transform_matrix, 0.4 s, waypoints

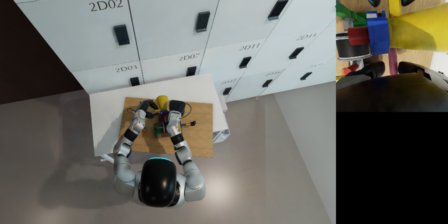R 405 -30 107, 0 18 -98, 99 13 2, 20, tips -26 72 134, -26 98 126, -55 42 57. L 391 59 132, 8 -86 -50, 97 19 -18, 19, tips 25 68 127, 30 97 126, 56 43 50. Camera -14 -21 1181, 36 2 -93, 8 -100 1
right matrix: -0.136 0.991 -0.004 0.405 0.974 0.135 0.182 -0.030 0.180 0.021 -0.983 0.107; gripper: 0.020; thumb: -0.026 0.072 0.134; index: -0.026 0.098 0.126; middle: -0.055 0.042 0.057
left matrix: -0.249 0.965 0.082 0.391 0.470 0.194 -0.861 0.059 -0.847 -0.176 -0.502 0.132; gripper: 0.019; thumb: 0.025 0.068 0.127; index: 0.030 0.097 0.126; middle: 0.056 0.043 0.050

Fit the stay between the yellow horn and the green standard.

right matrix: -0.122 0.992 0.001 0.402 0.972 0.120 0.202 -0.042 0.201 0.025 -0.979 0.133; gripper: 0.027; index: -0.026 0.097 0.126
left matrix: -0.255 0.963 0.093 0.389 0.471 0.207 -0.857 0.090 -0.845 -0.175 -0.506 0.146; gripper: 0.025; index: 0.030 0.096 0.126
